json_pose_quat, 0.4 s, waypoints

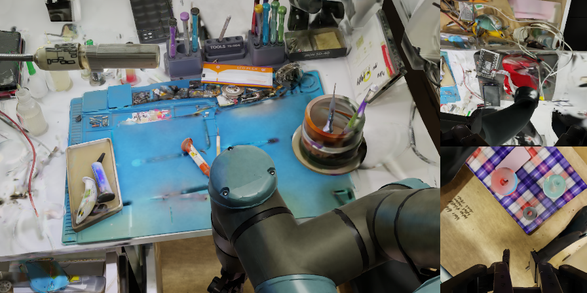R 364 -51 -3, 5 1 -100, -72 69 -4, 28. L 371 522 416, 48 -1 -88, 1 100 -1, 87. Camera -7 -3 845, 59 -5 -80, -13 -99 -4
{"right": {"position": [0.364, -0.051, -0.003], "rotation": [0.026, -0.395, 0.918, -0.008], "gripper": 0.028}, "left": {"position": [0.371, 0.522, 0.416], "rotation": [0.246, 0.002, 0.969, -0.004], "gripper": 0.087}}

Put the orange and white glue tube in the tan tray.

{"right": {"position": [0.411, -0.042, 0.034], "rotation": [0.059, -0.361, 0.931, 0.004]}}
